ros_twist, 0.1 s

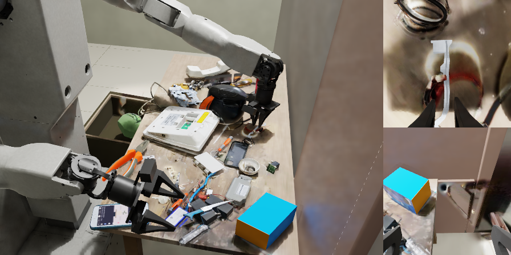R 448 -247 164, 94 1 -34, 0 -100 -2, 89. L 625 305 26, -7 -12 -99, -88 48 1, 19. Camera 565 -738 777, -13 78 -61, 98 18 2

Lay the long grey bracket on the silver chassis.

right_twist: {linear: {x: 0.000, y: 0.000, z: 0.000}, angular: {x: 0.00, y: 0.00, z: 0.00}}
right_gripper: {position: 0.089}
left_twist: {linear: {x: -0.009, y: 0.022, z: -0.023}, angular: {x: 0.01, y: 0.01, z: 0.04}}
left_gripper: {position: 0.020}
